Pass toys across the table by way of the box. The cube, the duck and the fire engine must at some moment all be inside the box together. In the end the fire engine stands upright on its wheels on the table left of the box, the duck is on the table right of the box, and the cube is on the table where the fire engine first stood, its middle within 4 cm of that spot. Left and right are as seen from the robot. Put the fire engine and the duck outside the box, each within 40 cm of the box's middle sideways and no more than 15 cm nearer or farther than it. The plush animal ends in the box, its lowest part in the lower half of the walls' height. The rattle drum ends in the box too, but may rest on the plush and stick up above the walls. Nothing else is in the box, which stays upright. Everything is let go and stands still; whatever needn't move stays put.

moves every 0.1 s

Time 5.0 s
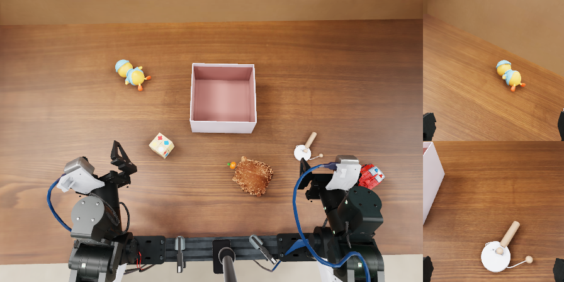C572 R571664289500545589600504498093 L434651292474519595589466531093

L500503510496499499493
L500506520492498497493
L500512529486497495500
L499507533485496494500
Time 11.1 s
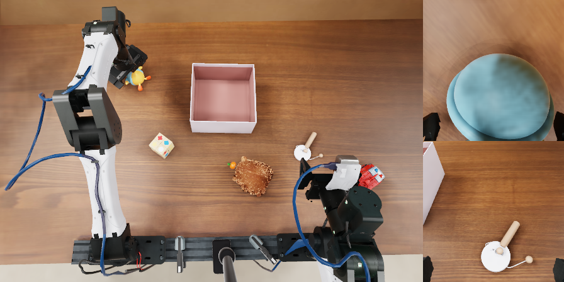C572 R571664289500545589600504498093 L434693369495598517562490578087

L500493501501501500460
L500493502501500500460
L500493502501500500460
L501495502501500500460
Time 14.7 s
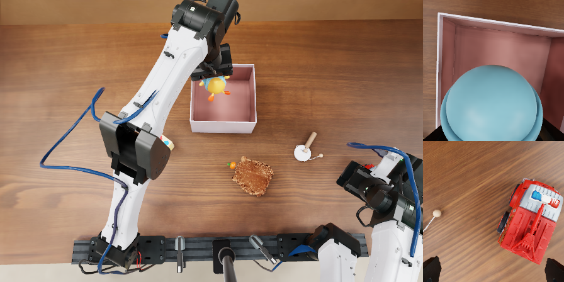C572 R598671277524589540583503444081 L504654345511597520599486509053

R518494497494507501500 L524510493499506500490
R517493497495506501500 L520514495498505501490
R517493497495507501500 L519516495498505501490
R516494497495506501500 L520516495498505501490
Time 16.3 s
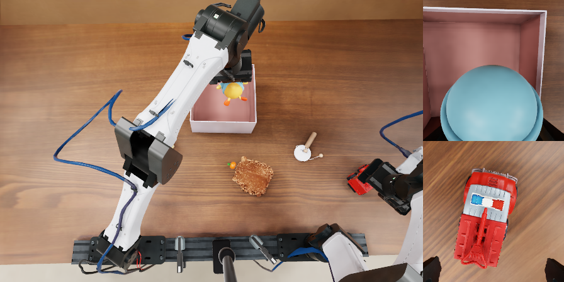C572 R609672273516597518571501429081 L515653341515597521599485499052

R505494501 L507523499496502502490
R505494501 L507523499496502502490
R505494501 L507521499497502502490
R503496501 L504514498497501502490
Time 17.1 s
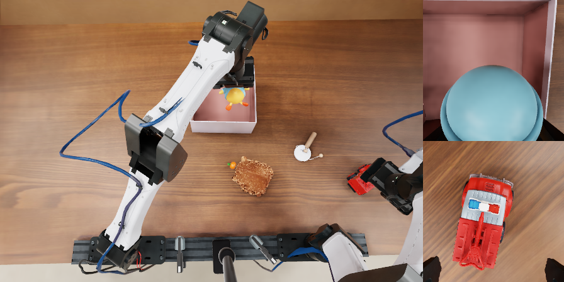C572 R610671273518597518570500429081 L516659340513598517599488497052

L500496501
hold
hold
hold
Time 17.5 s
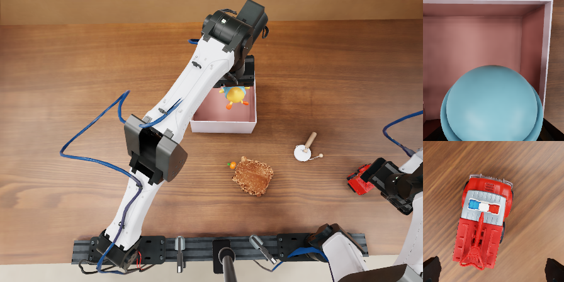C572 R610671273518597519570500429081 L517658341513598518599487497052

hold
hold
R500502507500506500500 L500512500
R500504513500511500500 L500523499
R500512514500516500500 L497534495498499502490
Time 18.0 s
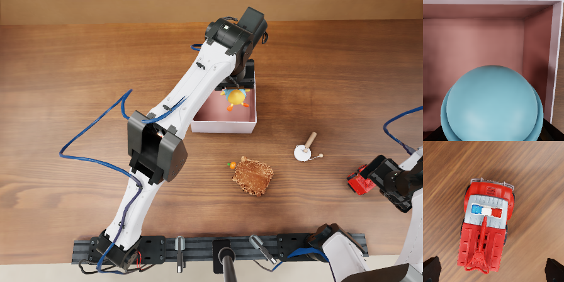C572 R610671275520596518566500425081 L517667342512598516599488497052

R501519511499520500500 L495527492
R500528504499516501500 L498517494501498499490
R497537497497511502500 L498514494
R493540491496506503500 L502514492501498499490
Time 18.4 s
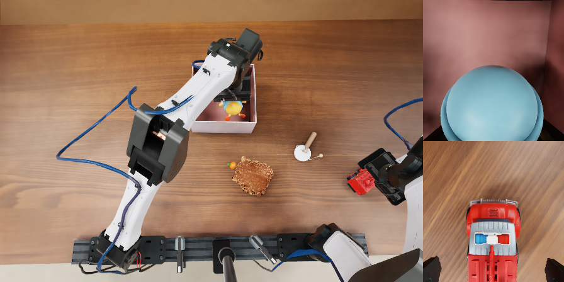C572 R613675279525595518555502416081 L517680341511598514599489498052

R491538491495503504500 L504515490
R492528492496501503500 L507514490
R492520492496500503500 L506515489
R492515493496499502500 L502506492
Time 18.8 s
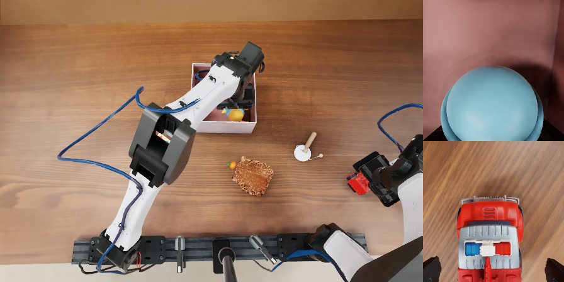C572 R612682279524596516552501415081 L520689339511598514599489498052

R492513494496499502500 L499499494
R492514493496499502500 L498495496
R492514493496499502500 L498495496
R494511494497499502500 L498495496
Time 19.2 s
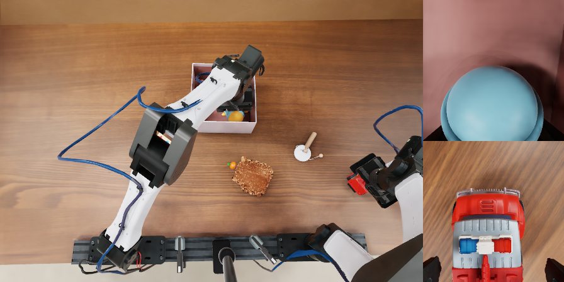C572 R611684277523596514552500415081 L519691338511598513599489498052

R497506498 L499492498
R499503499500499500460 L501489500
R499501500500499500460 L501490501
R499501499500500500460 L500493501501499500518
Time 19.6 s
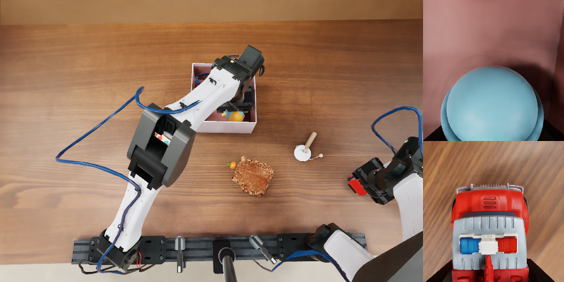C572 R611685277523596514553500415049 L520689337512598515599488499053

R499501499500500500460 L499498501500499500518
R499501500500500500460 L499500501500500501515
R499501499500500501460
R499486500500498501490
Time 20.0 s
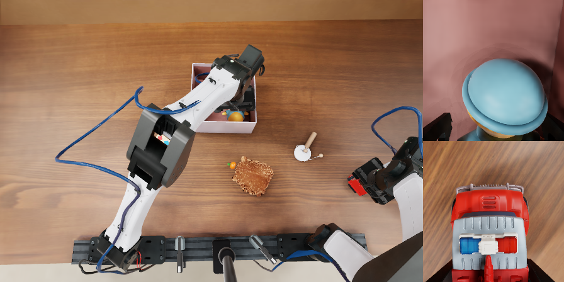C572 R611685277523597513553499415049 L519689337512598515599488500068

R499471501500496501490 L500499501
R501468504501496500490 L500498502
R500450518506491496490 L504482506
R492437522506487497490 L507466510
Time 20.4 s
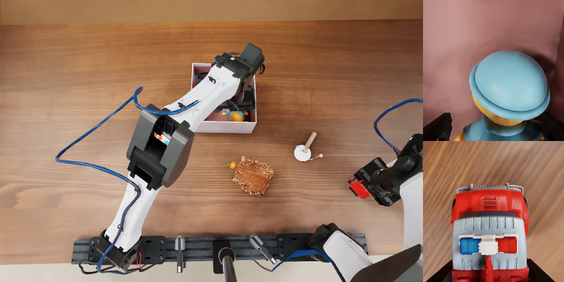C572 R607677275518598509556497418049 L519684337510599513599490500068

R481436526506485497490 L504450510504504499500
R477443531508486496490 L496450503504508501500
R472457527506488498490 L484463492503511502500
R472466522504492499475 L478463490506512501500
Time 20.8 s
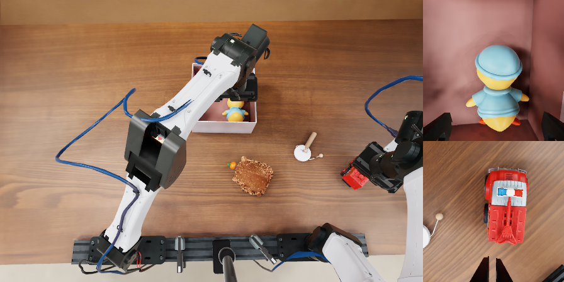C572 R599664281517597514570498428007 L518671336510599514599491495068

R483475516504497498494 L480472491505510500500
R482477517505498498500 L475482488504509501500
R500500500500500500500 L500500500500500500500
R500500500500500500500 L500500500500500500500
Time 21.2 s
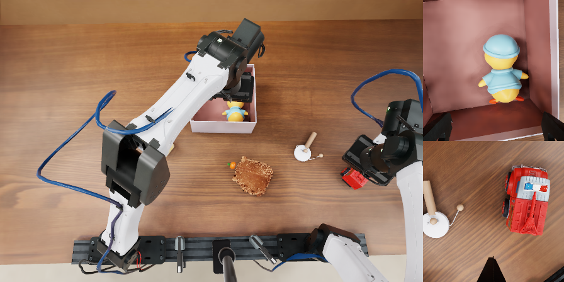C572 R592660285517597516574498433000 L514660333513597520598489487068

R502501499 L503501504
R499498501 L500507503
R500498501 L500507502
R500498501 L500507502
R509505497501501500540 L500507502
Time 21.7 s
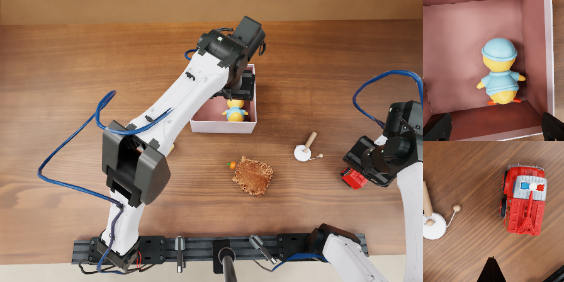C572 R593661284517597516574498432000 L515659333514597521598489487068

R517511493502503499540 L500507502
R516511493501503500540 L499507502
R511507494501501500540 L499507501
R508504498502500500532 L499507500
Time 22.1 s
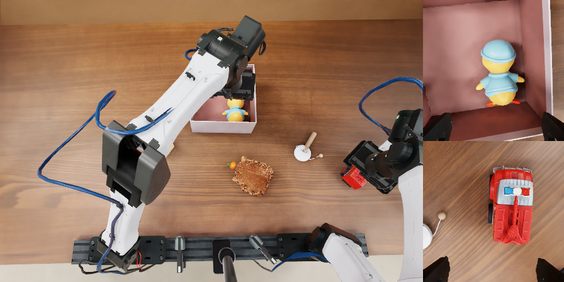C572 R598665282519597515570497429073 L515659333514597521598488487068

R508505497502500500513 L499507500
R508504497 L499507500
R508504497503500500500 L499507500
R508503498503500501500 L499507499
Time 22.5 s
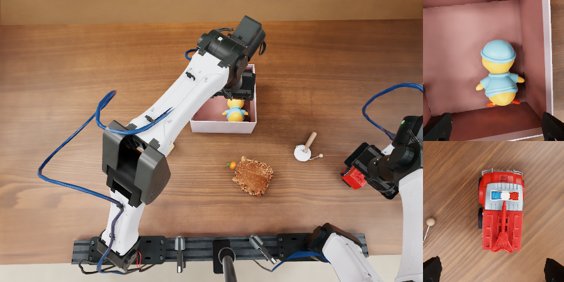C572 R600667281520597515569497428079 L515659334514597521598488487068

R505501499 L500506499
R504501500503500501500 L500505499
R504502500 L500503499
R504502499
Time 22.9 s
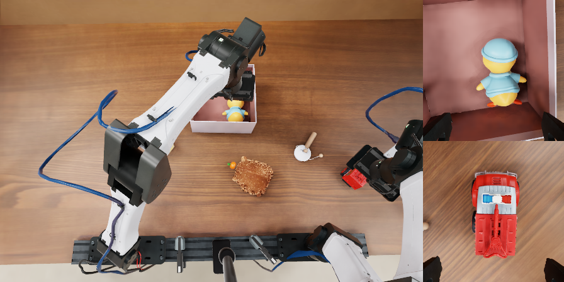C572 R602669280520597515568498427079 L515661333514597520599489487068

R505502499
R506502499502500500500
R504500500
R502499501
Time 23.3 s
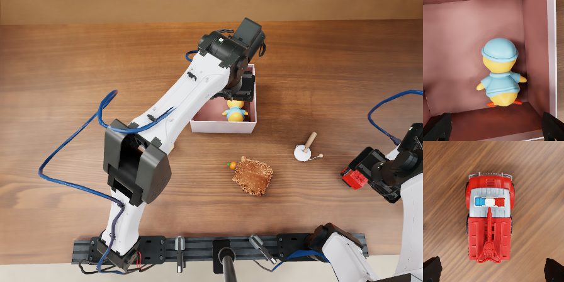C572 R604670279520597515567498426079 L515661333514597520599489487068

R501498502
R501498502
R501498502
R501498502
R500499502
R500498502
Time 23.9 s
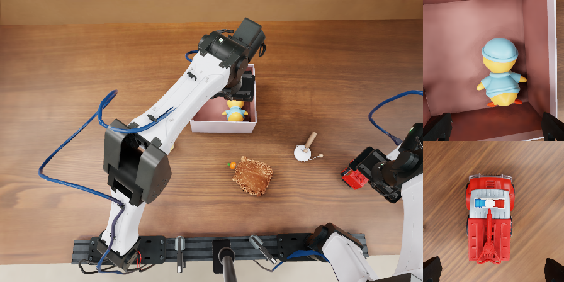C572 R604670279520597516568498426079 L515661333514597520599489487068

hold
hold
hold
hold
R505506506
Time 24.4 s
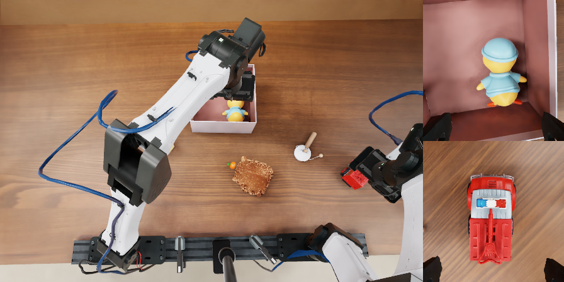C572 R604670280520596517568499426080 L515661333514597520599489487068

R510513511501501500500
R507527508
R501538500497501502500
R496539494496500503500
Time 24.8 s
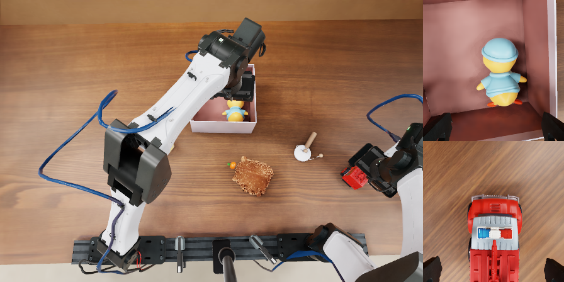C572 R607677283522595520567500426080 L515661333514597520599489487068

R496536494496501503500
R496524495497501502500
R496515494497500502500
R497507496
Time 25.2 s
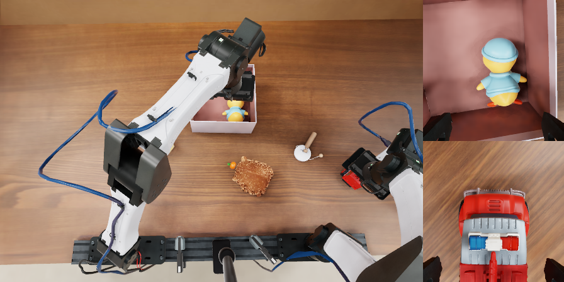C572 R607683283521596519567500426080 L515661333514597520599489487068

R498506497
R498506497
R498506497
R498505497
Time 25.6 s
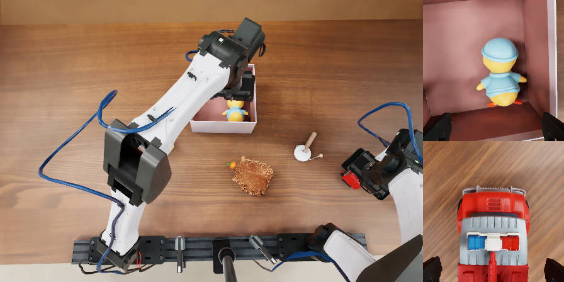C572 R607684282520596518567500426080 L515661333514597520599489487068

R499503498
R499502499499501500460
R500502500500501500460
R500501500500500500460
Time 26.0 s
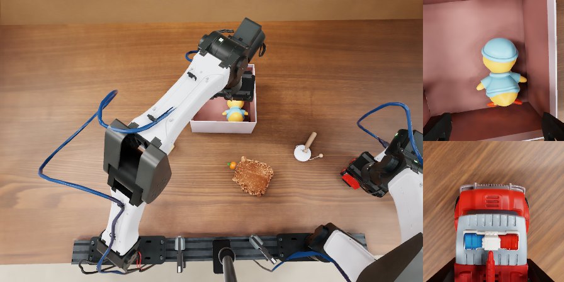C572 R607684282520596517567499426048 L515661333514597520599489487068

R499501500500500500460
R499501500500500500460
R499501499500500500460
R499486500500499500490
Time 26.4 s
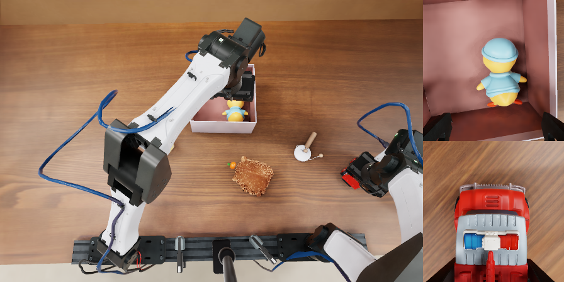C572 R607684282520596517567499426048 L515661333514597520599489487068

R499471501500497500490
R501468504501497500490
R501458515505494497490
R496451518505492497490
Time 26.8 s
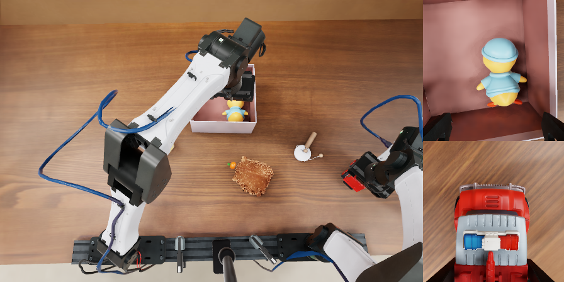C572 R605680280516598513568498427048 L515661333514597520599489487068

R491446518505491496490
R495455519507492496490
R489460519507493496490
R480462518505492498490
